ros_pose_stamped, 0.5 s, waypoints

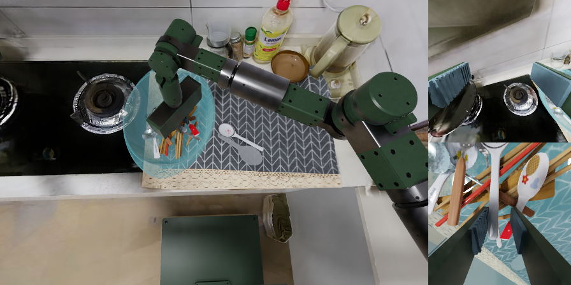R 468 89 71, -1 -1 -100, 78 -63 0, 29. L 458 377 419, 93 2 -36, -10 -95 -31, 86. Camera 226 19 682, 29 -4 -96, -3 -100 3
right_pose: {position: {x: 0.4682, y: 0.0893, z: 0.0708}, orientation: {x: 0.903, y: 0.430, z: -0.005, w: 0.000}}
right_gripper: {position: 0.0292}
left_pose: {position: {x: 0.4580, y: 0.3767, z: 0.4190}, orientation: {x: -0.814, y: 0.130, z: -0.557, w: 0.100}}
left_gripper: {position: 0.0860}

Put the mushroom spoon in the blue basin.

right_pose: {position: {x: 0.4653, y: 0.0777, z: 0.0967}, orientation: {x: 0.902, y: 0.431, z: -0.005, w: 0.000}}
right_gripper: {position: 0.0285}
left_pose: {position: {x: 0.4583, y: 0.3769, z: 0.4191}, orientation: {x: -0.814, y: 0.130, z: -0.557, w: 0.100}}
